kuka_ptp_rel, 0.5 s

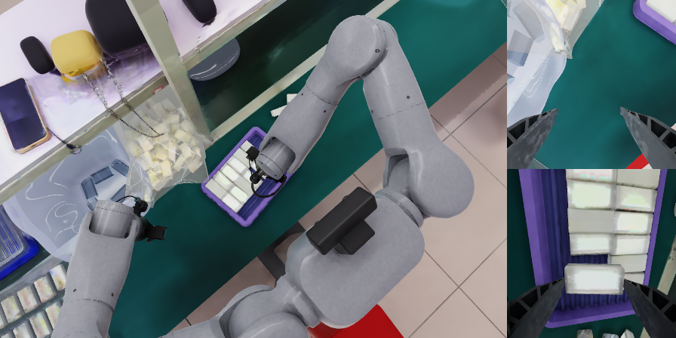R joints 14 -72 -52 -119 78 42 -12, 293 -58 76, 20 3 -98, 96 17 21, 68. L joints -33 -29 64 -103 -66 49 -26, 348 333 132, 0 0 -100, -77 -63 0, 81. Camera 120 124 1089, 18 -15 -97, -64 -77 0

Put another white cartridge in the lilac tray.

R: PTP_REL {A1 -3.18, A2 -3.41, A3 -3.03, A4 3.07, A5 0.81, A6 -3.53, A7 -2.86}
R: GRIP(56.9)
L: GRIP(82.3)
